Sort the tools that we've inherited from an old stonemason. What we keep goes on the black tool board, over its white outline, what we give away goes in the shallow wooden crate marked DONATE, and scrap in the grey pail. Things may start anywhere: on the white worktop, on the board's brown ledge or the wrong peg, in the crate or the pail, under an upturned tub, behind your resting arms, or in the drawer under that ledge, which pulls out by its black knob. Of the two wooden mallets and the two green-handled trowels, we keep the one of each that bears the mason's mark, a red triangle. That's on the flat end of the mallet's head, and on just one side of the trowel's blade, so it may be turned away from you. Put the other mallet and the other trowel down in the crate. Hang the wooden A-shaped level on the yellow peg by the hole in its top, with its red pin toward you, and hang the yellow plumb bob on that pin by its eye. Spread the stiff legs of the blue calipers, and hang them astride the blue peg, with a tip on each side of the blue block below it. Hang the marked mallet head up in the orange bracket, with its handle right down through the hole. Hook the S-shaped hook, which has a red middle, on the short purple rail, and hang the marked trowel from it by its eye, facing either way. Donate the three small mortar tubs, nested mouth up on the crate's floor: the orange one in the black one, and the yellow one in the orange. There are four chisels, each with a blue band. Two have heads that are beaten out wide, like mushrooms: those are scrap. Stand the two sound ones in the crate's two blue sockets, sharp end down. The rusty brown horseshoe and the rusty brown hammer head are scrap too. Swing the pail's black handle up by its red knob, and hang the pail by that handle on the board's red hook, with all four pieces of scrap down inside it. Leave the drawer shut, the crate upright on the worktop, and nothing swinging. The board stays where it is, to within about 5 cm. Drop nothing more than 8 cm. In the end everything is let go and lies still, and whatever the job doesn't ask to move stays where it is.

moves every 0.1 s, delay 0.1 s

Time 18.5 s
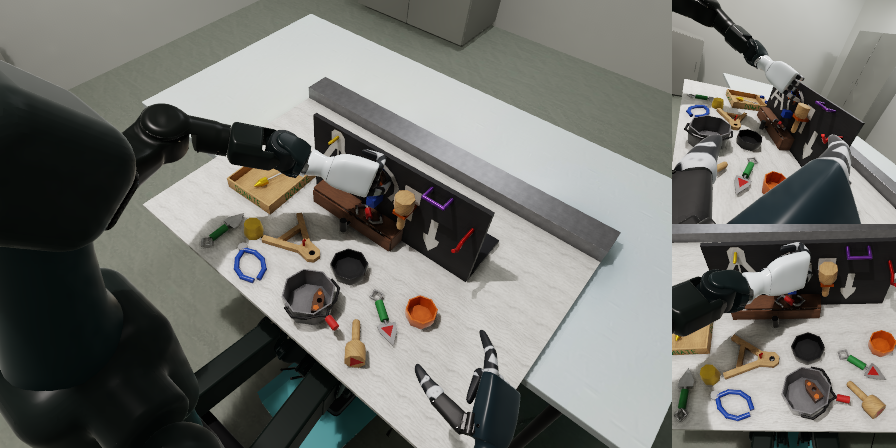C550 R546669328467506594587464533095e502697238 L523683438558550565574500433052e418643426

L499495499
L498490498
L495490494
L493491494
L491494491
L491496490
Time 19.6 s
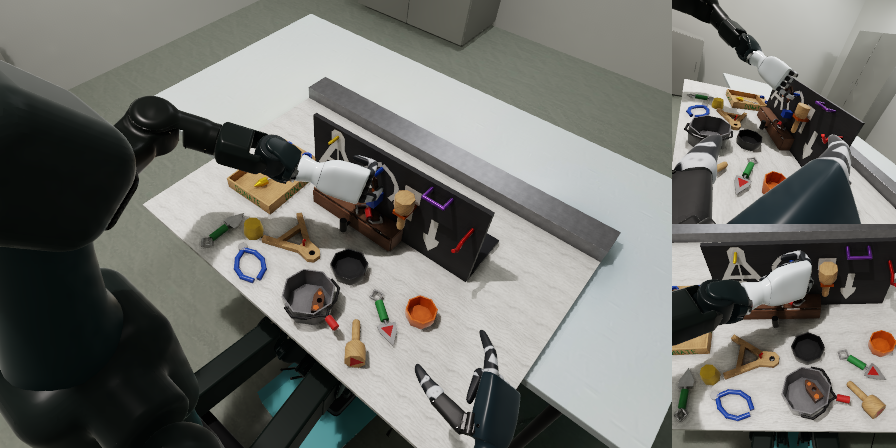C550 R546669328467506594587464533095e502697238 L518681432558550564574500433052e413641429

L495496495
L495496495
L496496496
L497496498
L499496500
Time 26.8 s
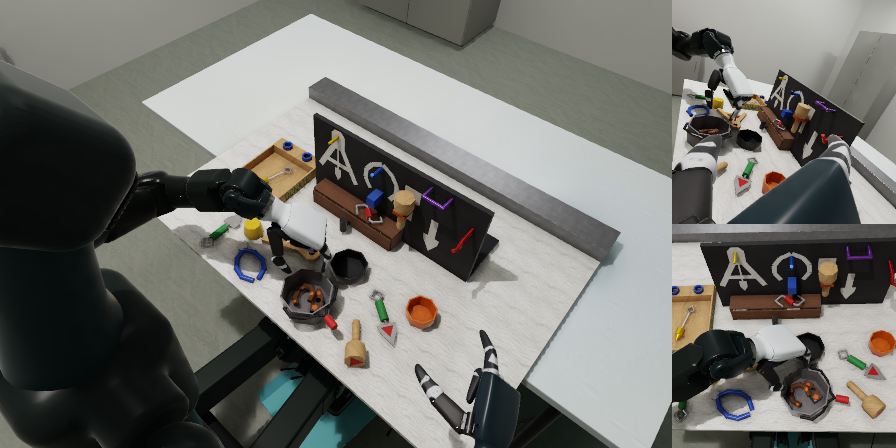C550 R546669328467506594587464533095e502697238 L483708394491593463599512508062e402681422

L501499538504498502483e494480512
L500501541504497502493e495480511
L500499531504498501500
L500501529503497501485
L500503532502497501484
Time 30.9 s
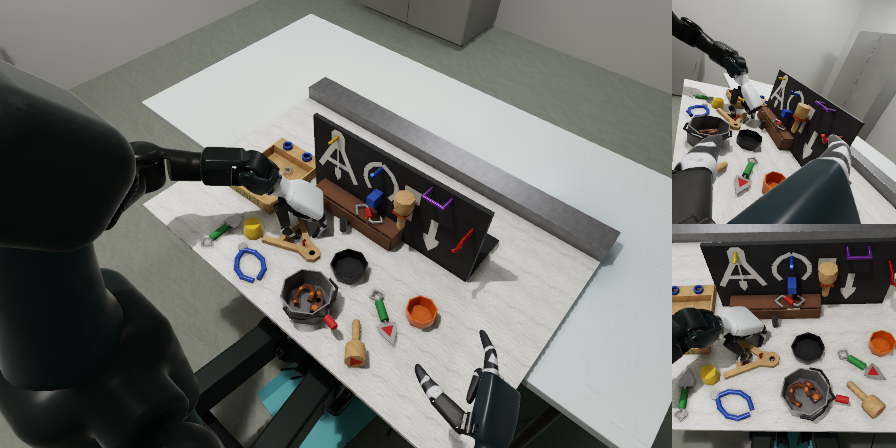C550 R546669328467506594587464533095e502697238 L481726429488595470597518518030e399669429

L499504500e502497501
L498504500e502497501
L497505500
L498504501
L499503500
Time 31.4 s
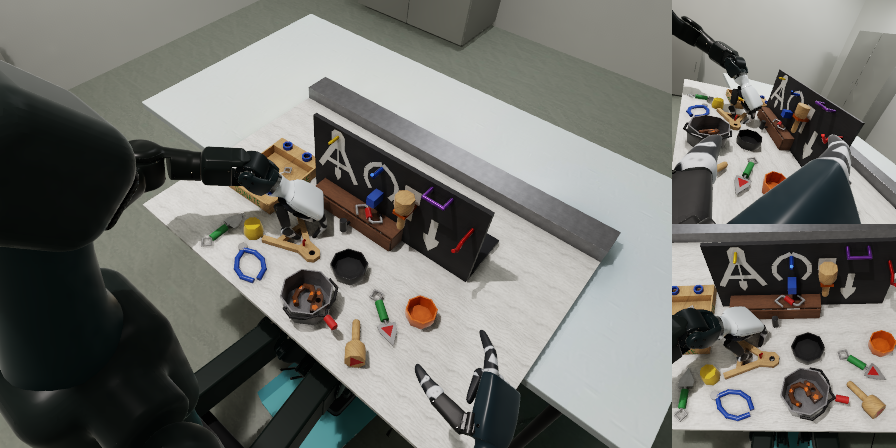C550 R546669328467506594587464533095e502697238 L481727429488595471597518518029e399668429

L498503501
L498502501
L499502501
L499502501
L499502501
L499502501
L499502501
L498502501
L499502501
L499504500
L499506499
L499506500
L499506500
L499506500
L499506500
L499506500
L499506500
L499506500
L499506500
L499506500
L499506500
L499506500
L499506500
L499506500
L498504500
L498502501
L498502501500499502471
L498502501500499501471
L500500499500500500488
L500500499500500500488
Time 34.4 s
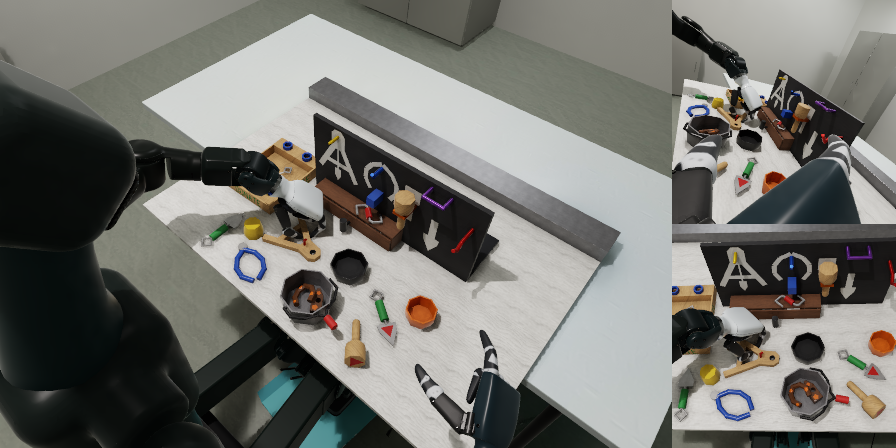C550 R546669328467506594587464533095e502697238 L481727430487595471596519519015e399667429

L500500499500500500488
L500488499
L500476499
L501468499
L505461501
L505471501e500480505
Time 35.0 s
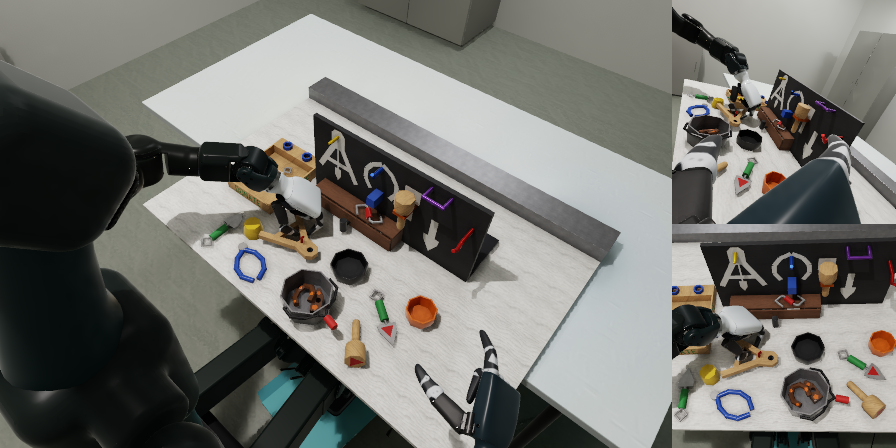C550 R546669328467506594587464533095e502697238 L479722429485594470596522519015e398665430

L504484501e501487503
L503493501
L503495499
L504494499
L504493499
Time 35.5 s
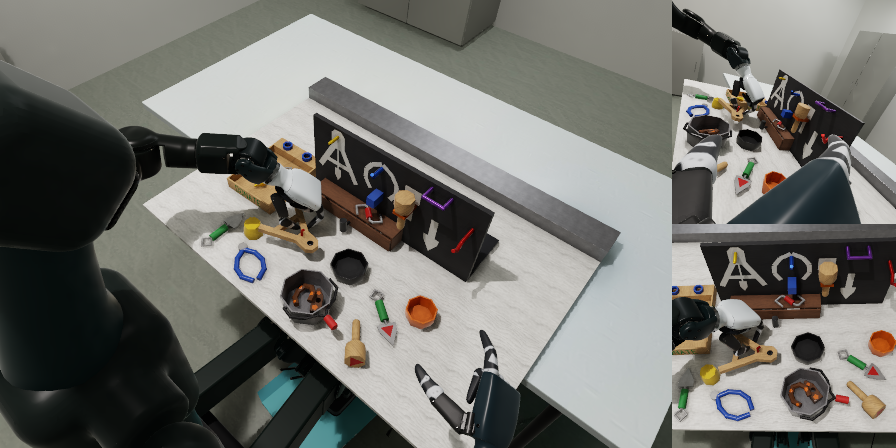C550 R546669328467506594587464533095e502697238 L480718430485595471596521519016e398661432

L503495499
L501497499
hold
hold
hold
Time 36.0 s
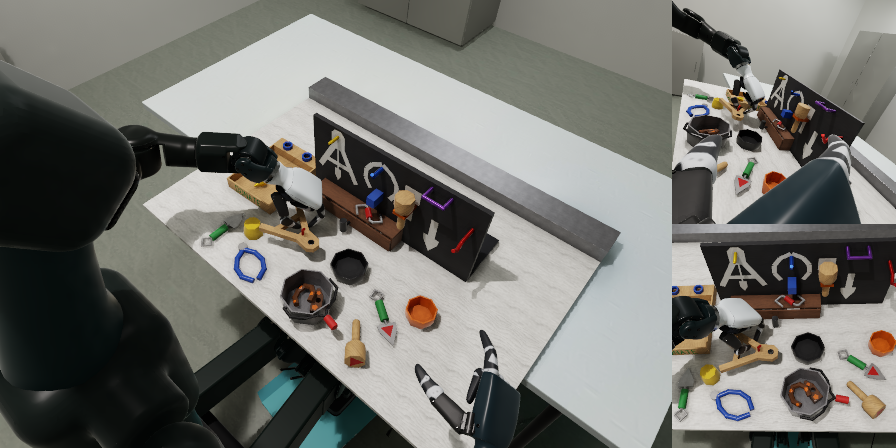C550 R546669328467506594587464533095e502697238 L480717429486595471596520519016e397661432

hold
L502497503497497493490
L504494505494493487490
L501494508493490485490
L498498508493490485490
L499497506494490484490
L498497506494490485490
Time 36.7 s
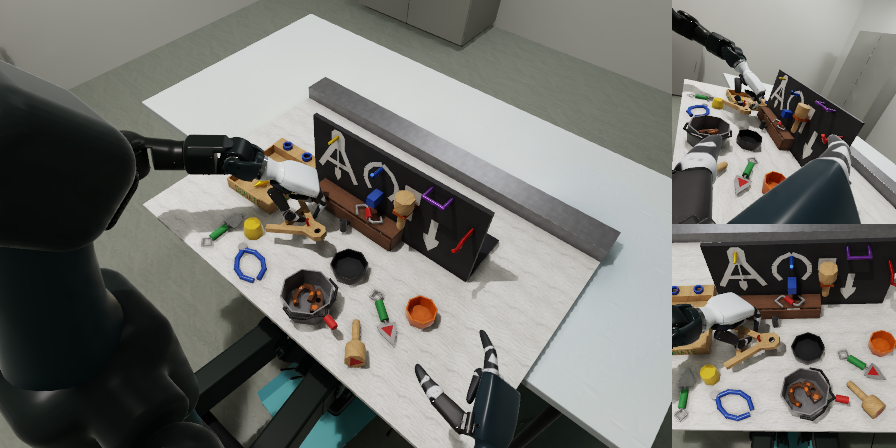C550 R546669328467506594587464533095e502697238 L483712432513592463596498529016e389665432

L498497506494490485490
L498497507495490485490
L498498507495490485490
L498498506495490485490
L498497506495489485490
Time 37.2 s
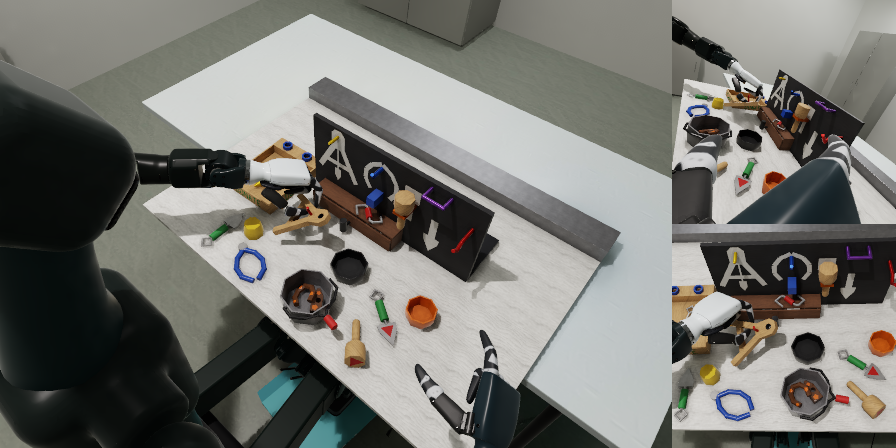C550 R546669328467506594587464533095e502697238 L485707435544580460586476545016e380674430

L499497505495489485490
L499497504495489485490
L500498502495489485490
L500498502494489485490
L500498502494489485490
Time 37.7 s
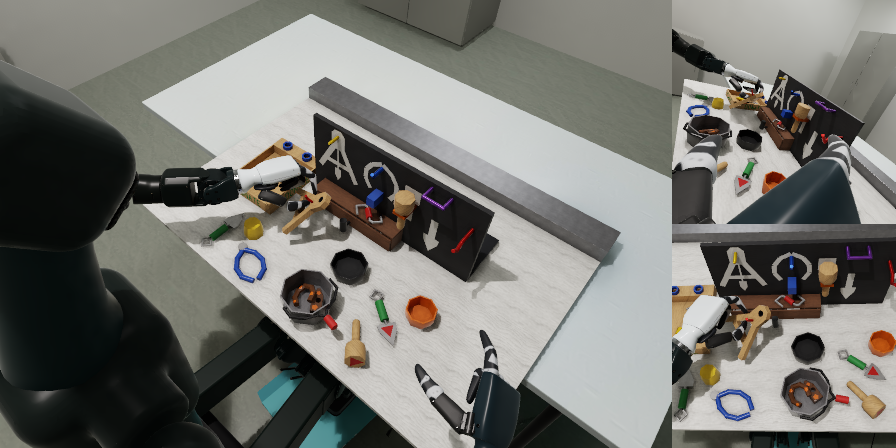C550 R546669328467506594587464533095e502697238 L485703439571561466566458563016e375684424

L500497502495488485490
L500497501495488486490
L501497500494488486490
L501496501494488486490
L501495501495488486490e511533470
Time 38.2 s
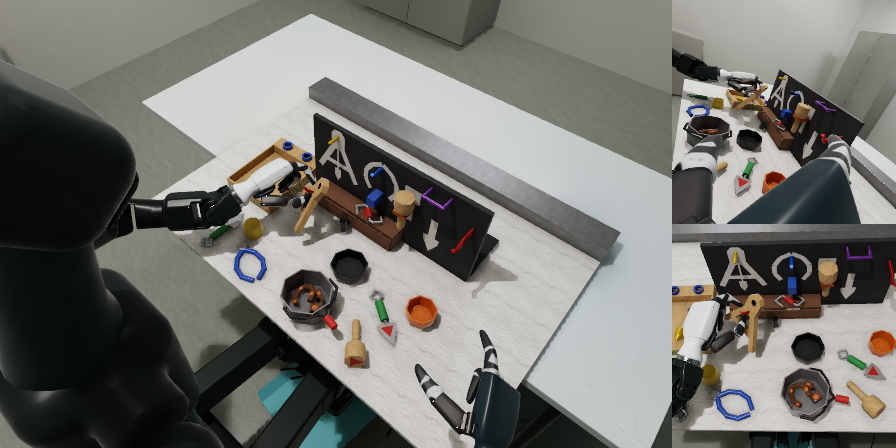C550 R546669328467506594587464533095e502697238 L485699441590538479539450577016e376696416

L501495501495487486490e514533467
L500496502493486485490
L500497502494486486490
L501496503495486487490
L501495503495486487490
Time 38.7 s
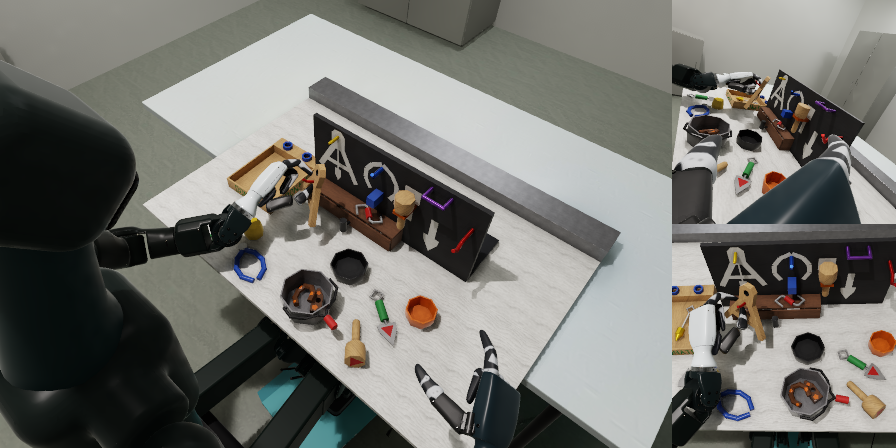C550 R546669328467506594587464533095e502697238 L486694443599513499507450586016e384708403

L501495502495485488490e531521461
L501494502496484489490e535519457
L501496503495483489490
L501495504497483489490
L502494504500483492490
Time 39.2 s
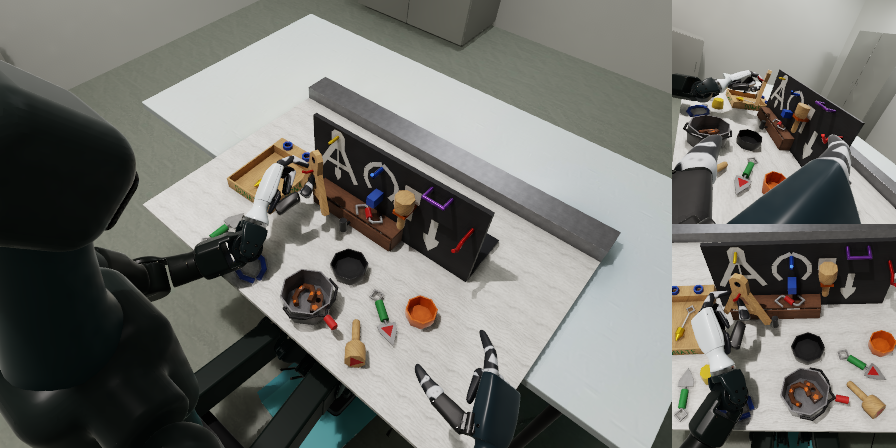C550 R546669328467506594587464533095e502697238 L485690446596493526474456586016e398715388

L504491504503483494490e542497470
L506491504506484498490e540494474
L506496504506486499490
L508499506506490501490
L510498508505494502490
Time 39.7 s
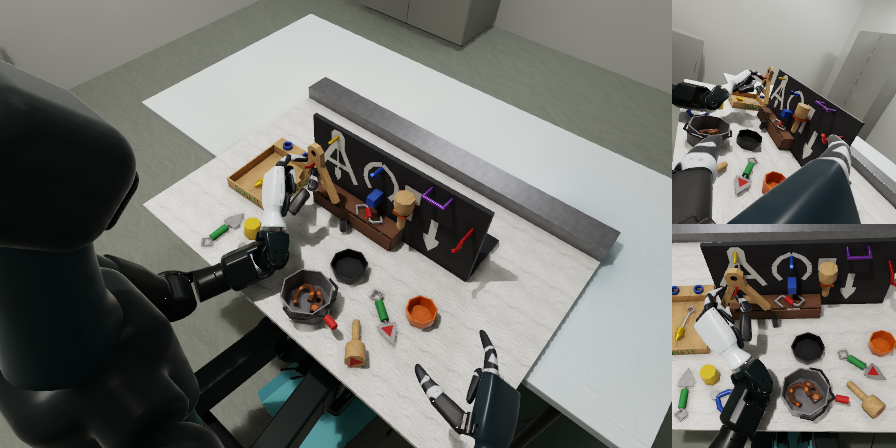C550 R546669328467506594587464533095e502697238 L486687449585484550449452571016e413713378

L511498508503498502490e519491496
L510497506e517493492
L508502506
L507502505
L508500504
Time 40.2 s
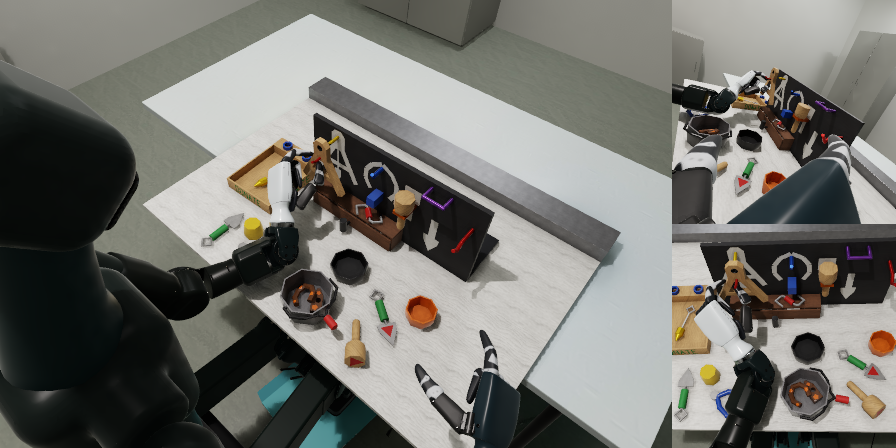C550 R546669328467506594587464533095e502697238 L488686453583484553447448567016e420709378

L508499504e512493498
L506499503e511495495
L503501501
L503502499
L503501498
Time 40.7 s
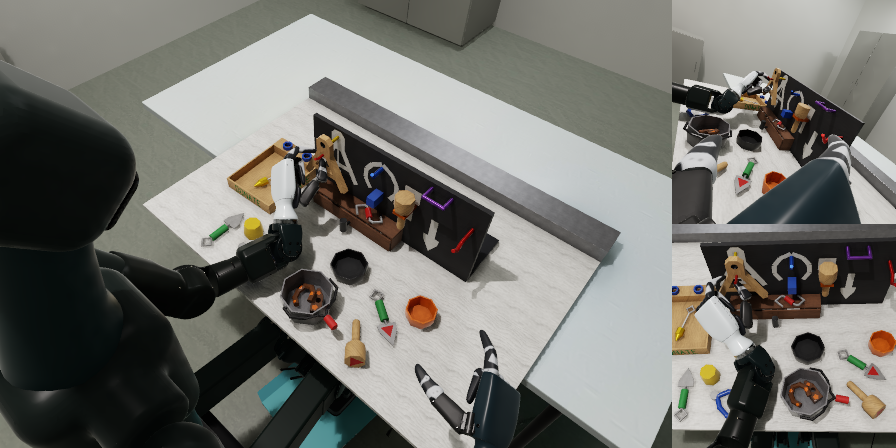C550 R546669328467506594587464533095e502697238 L490686455583483554446448566016e423708378

L503500498
L503500498
L502500498
hold
hold
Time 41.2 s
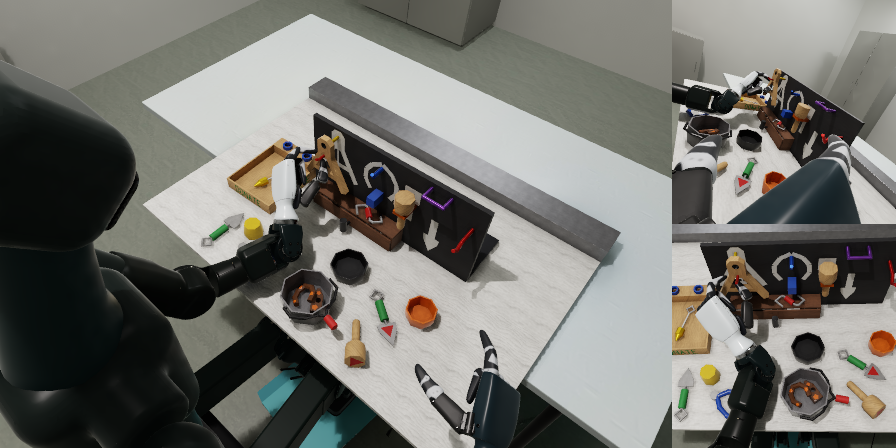C550 R546669328467506594587464533095e502697238 L490686455583483553447448567016e424707378

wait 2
L502502500499500500490
L504502500498500500490
L504502501
L502501502
L500501503
L499499502e504499497
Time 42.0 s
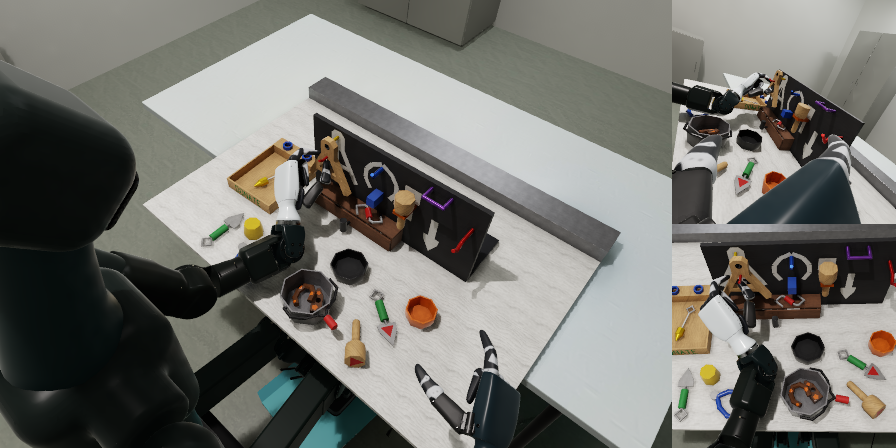C550 R546669328467506594587464533095e502697238 L492687454584485553448448568016e425707377

L498498501e503499496
hold
hold
hold
hold
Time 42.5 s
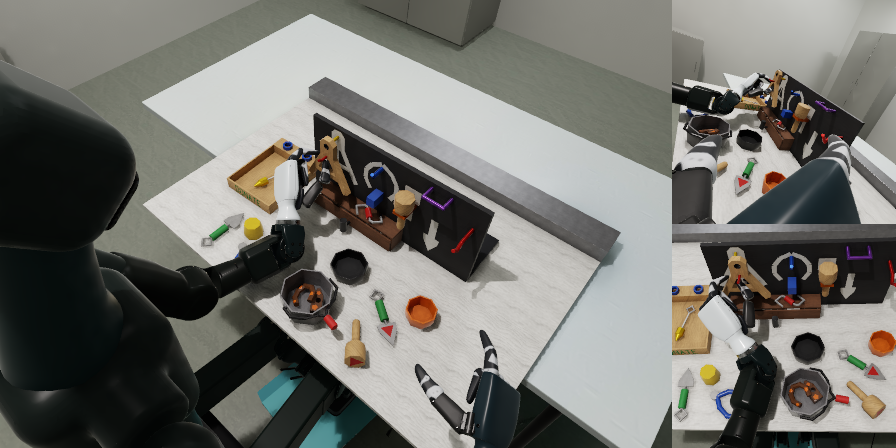C550 R546669328467506594587464533095e502697238 L492687455583485553447449568016e425707377

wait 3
L500499501
L499499502500499500490
L499501505
L499503507
L500504508
L499504508
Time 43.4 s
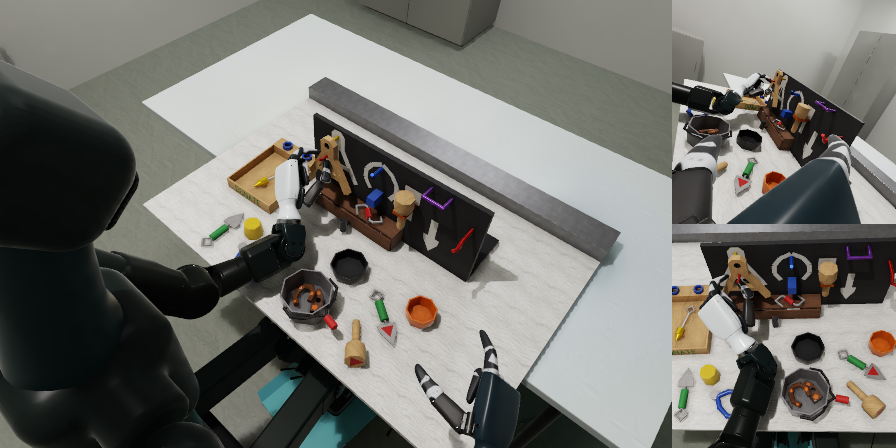C550 R546669328467506594587464533095e502697238 L492688456583485553447449568015e426706377

L499503508
L500504509
L500503510
L501502509e506494503
L501502509e507494503
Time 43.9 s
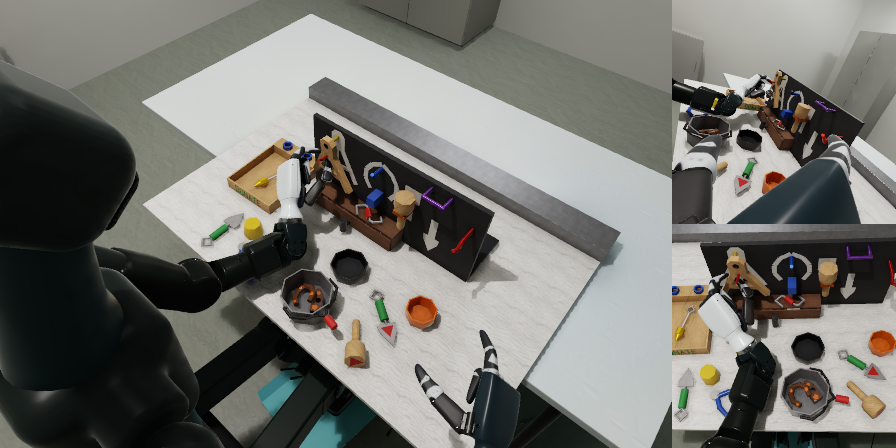C550 R546669328467506594587464533095e502697238 L493688458583483553447448567015e427704380

L502502508
L504500507
L505499507
L505499506
L507499508
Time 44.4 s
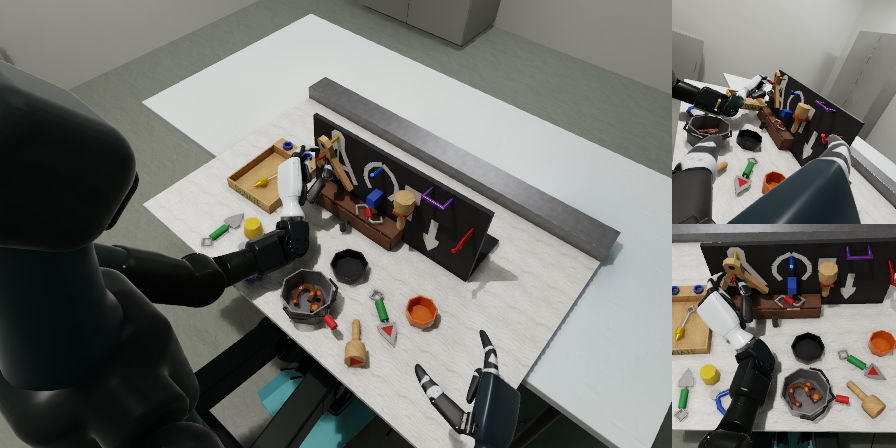C550 R546669328467506594587464533095e502697238 L493689460582483555445449566015e430701382

L508499509
L508499508
L507499506
L505499504
L504499503
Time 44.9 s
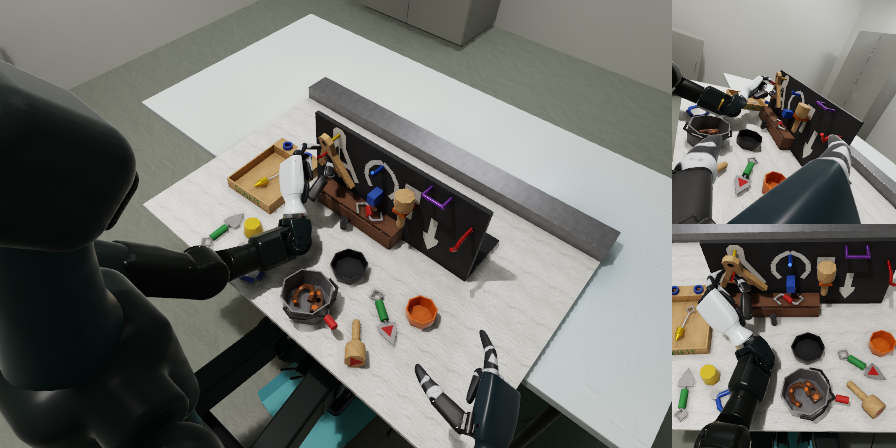C550 R546669328467506594587464533095e502697238 L494689462582483555445449566015e431699384

L504499503
L504500503
L505500503
L505501503
L504500503
L504499503
L504499503
L504500503
L504501503
L504501503
L502499497
L499497491
L499497492
L497497490
L496501490
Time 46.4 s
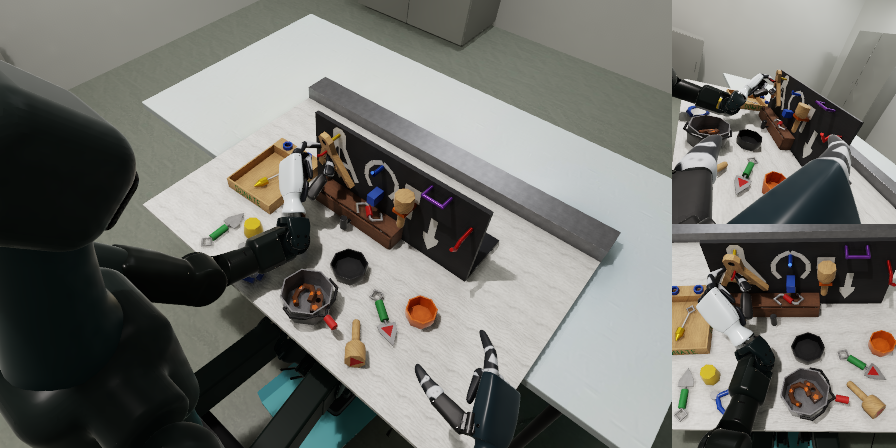C550 R546669328467506594587464533095e502697238 L494687460583483554446449567015e430701381

L495502489
L497503493
L497502494
L497501494
L497500492
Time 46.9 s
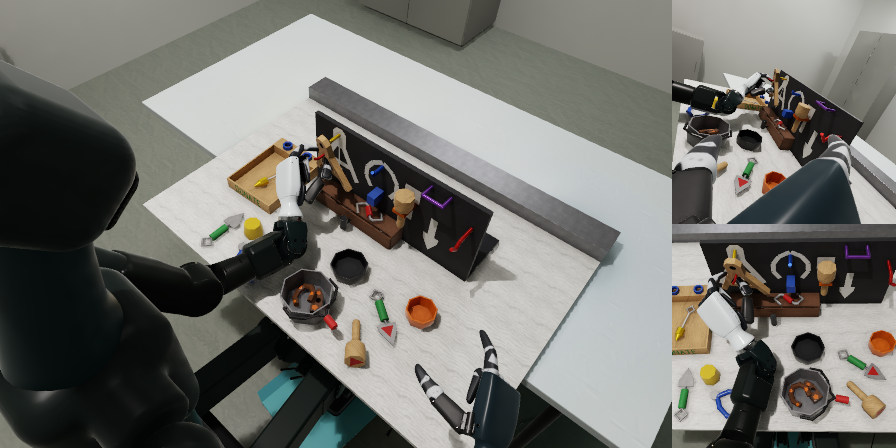C550 R546669328467506594587464533095e502697238 L492686457583483554446449567015e428704377

L497502492
L498502493
L499502496
L499502498
L500502500
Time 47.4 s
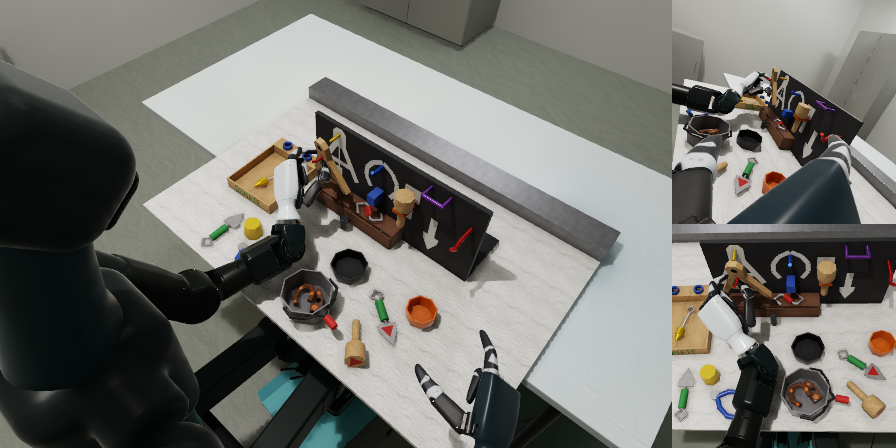C550 R546669328467506594587464533095e502697238 L491686454583483554446450567015e427706374

L500502500
L500502500
L500502500
L500502500
hold
L499502501500500503490
L499501503500500504490
L498499503500500504490
L499498503500499505490
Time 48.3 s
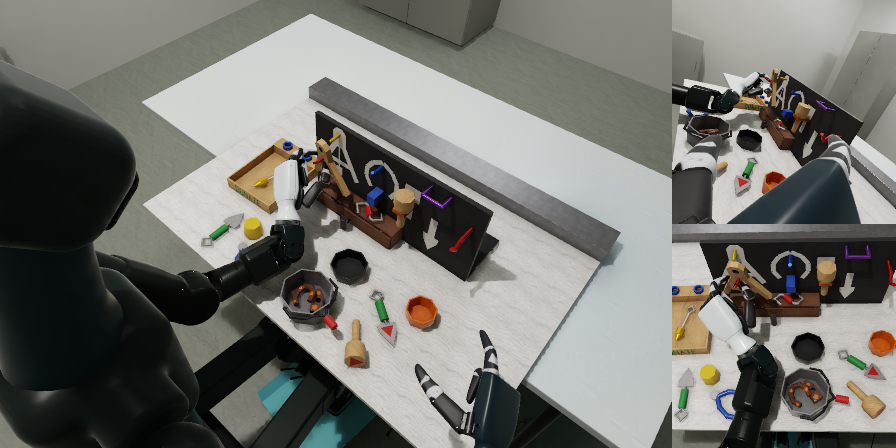C550 R546669328467506594587464533095e502697238 L492687454583487553448448568015e426707374

L498498502500499505490
L499498502500499504490
L498498503500499504490
L499498503500499505490
L499497503501499505490
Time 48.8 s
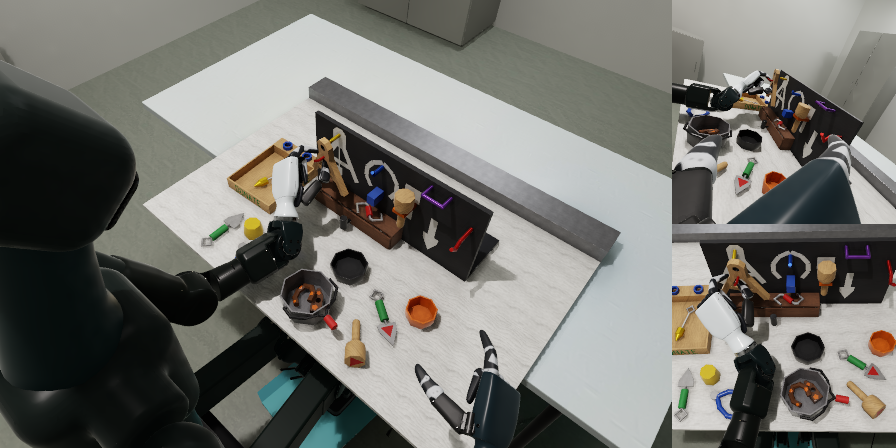C550 R546669328467506594587464533095e502697238 L492686455584494555452444568015e425708374

L499498502500499504490
L499498503500499504490e502500495
L499497502500499505490e503500494
L499497503499499504490
L500495502500499503490
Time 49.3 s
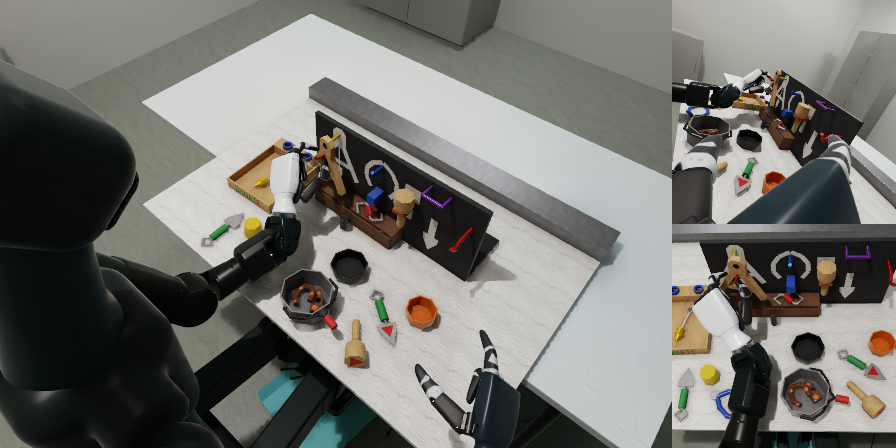C550 R546669328467506594587464533095e502697238 L492686456583501556456440567015e425708374

L499497502500499504490
L500497502500499504490
L500498503e504498497
L501502505e506497497
L500503504
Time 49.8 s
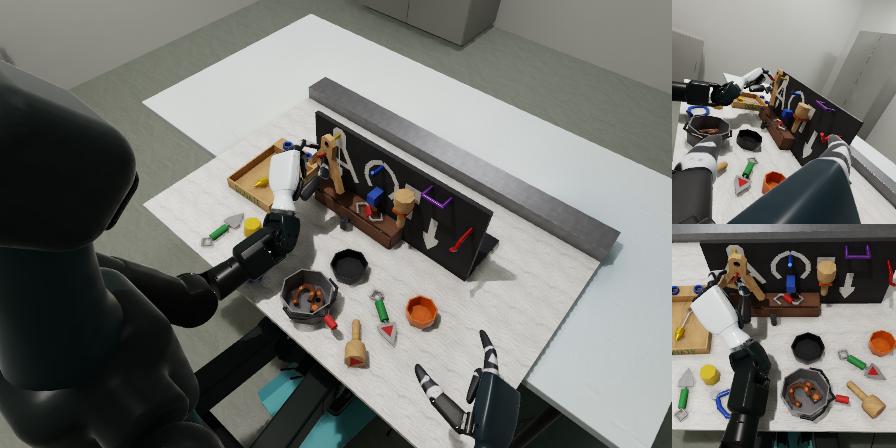C550 R546669328467506594587464533095e502697238 L491686457582506557459437566015e425708373

L502499501
L501496499
L501496500
L501496500
L501496500
L501497500
L501498500
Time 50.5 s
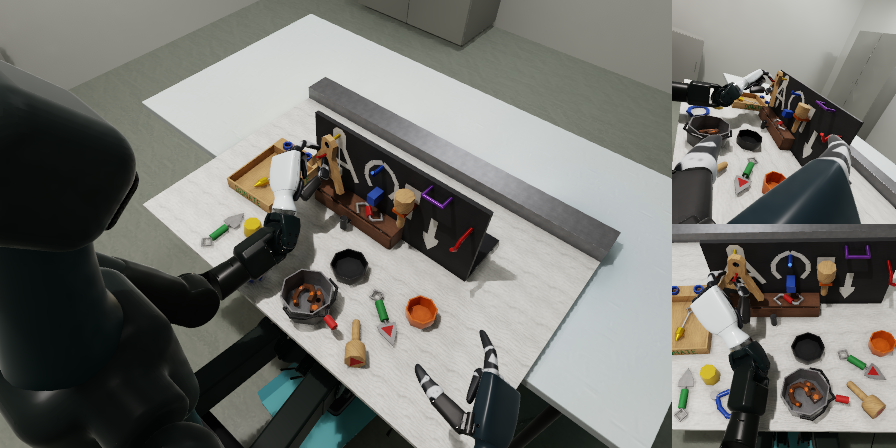C550 R546669328467506594587464533095e502697238 L492687458582507557459438567015e426707373

hold
hold
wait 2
L500502502
L500503505
L500503505
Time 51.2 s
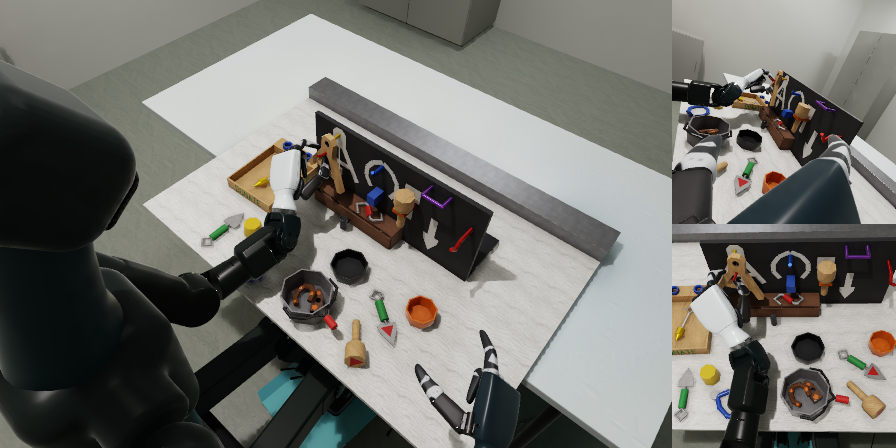C550 R546669328467506594587464533095e502697238 L492686458582506557459437566015e427707373

L499503506
L499503508
L499502507
L498501504
L498501503
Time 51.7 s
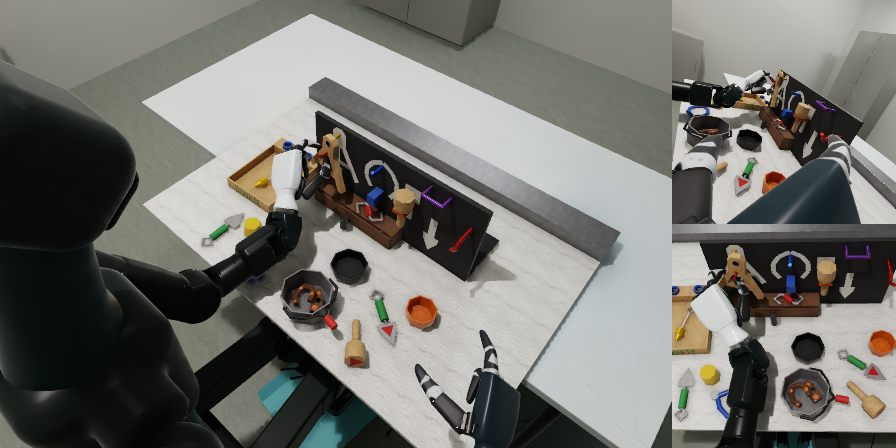C550 R546669328467506594587464533095e502697238 L493687460582506557459437566015e427706375

L498501503
L499501503
L499501503
L499501502
L499500502
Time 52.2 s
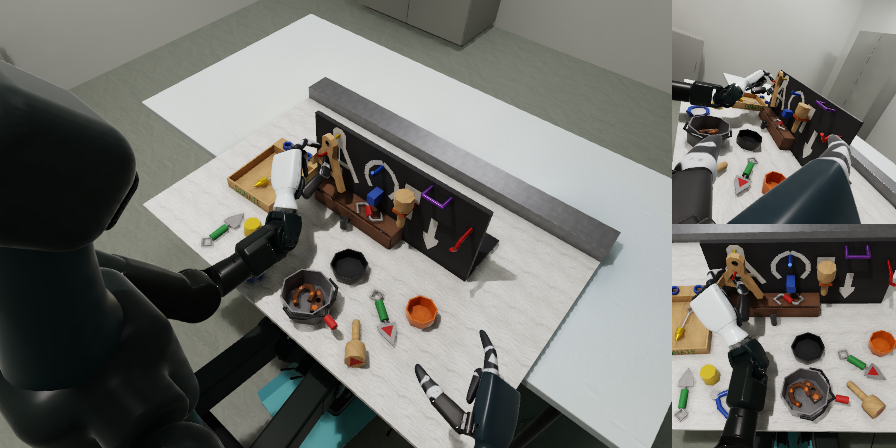C550 R546669328467506594587464533095e502697238 L492687460582506557459437566015e427706375

hold
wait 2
L501501502
L501503503
L501503505
L501504506
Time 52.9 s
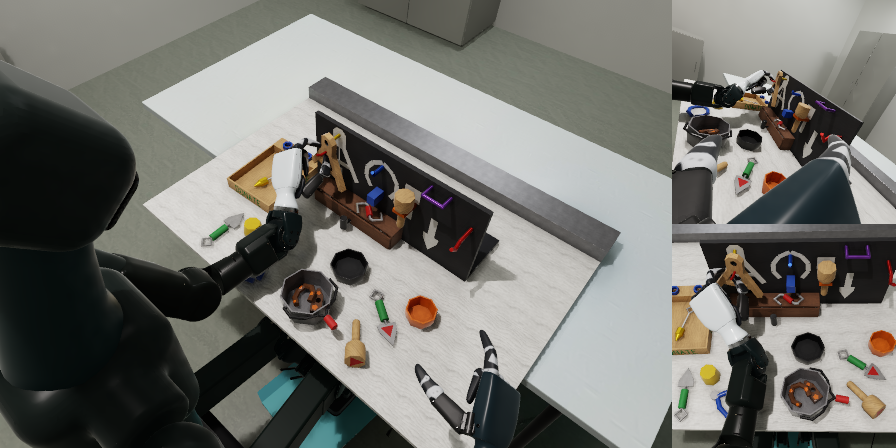C550 R546669328467506594587464533095e502697238 L493687461582506557458438566015e427706376

L503503505
L504501504
L503500503
L502500502
L502500502
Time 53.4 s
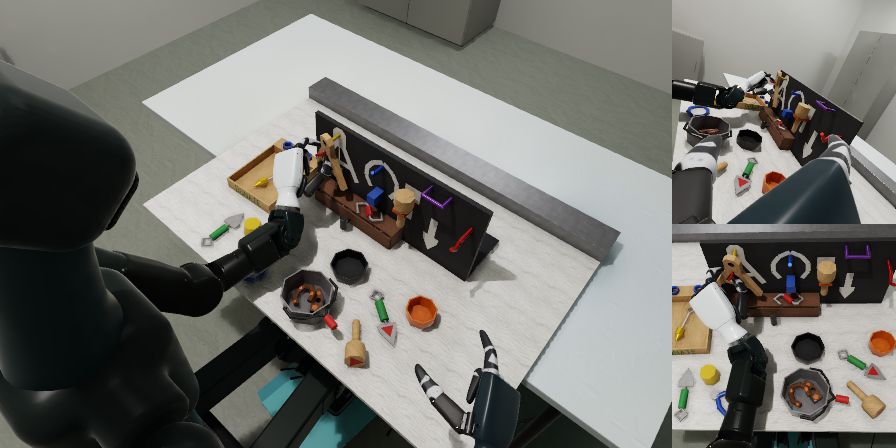C550 R546669328467506594587464533095e502697238 L493688462582505558458437566015e428704378

L502500501
L502500501
L502500502
L502500502
L502500501
L502500501
L502500502
L502500502
L502500501
L502500501
L501501500
L500502498
L501503499
L503506500
L504504502
L506504504
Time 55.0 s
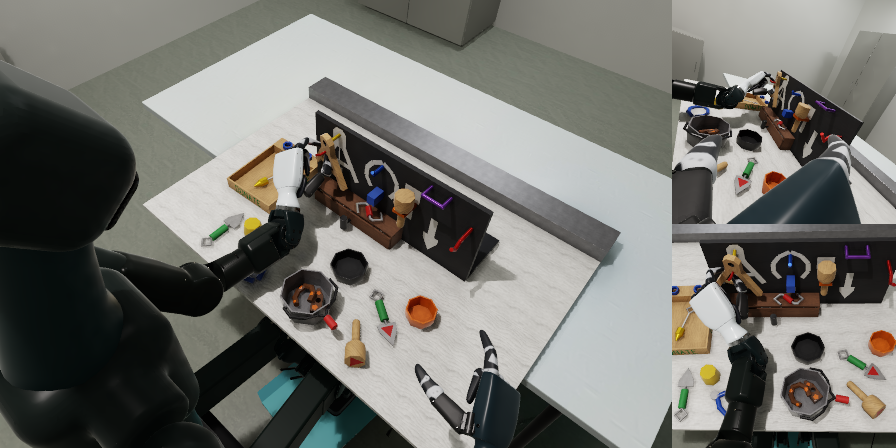C550 R546669328467506594587464533095e502697238 L493688463581505558457437565015e428704378

L506504504
L505503503498502502490
L504503501498502502490
L504503500
L503504500
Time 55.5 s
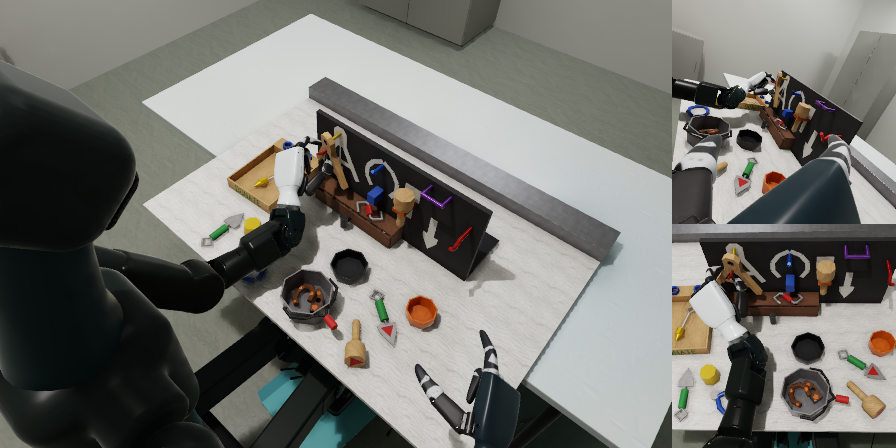C550 R546669328467506594587464533095e502697238 L494688464581505558457438565015e429703379

L503504500
L503504500
L503504500
L503504500
L503504500
L503504500
L503504500
L503504500
L501503499
L500503497
L498503497
L497503495
L498503495
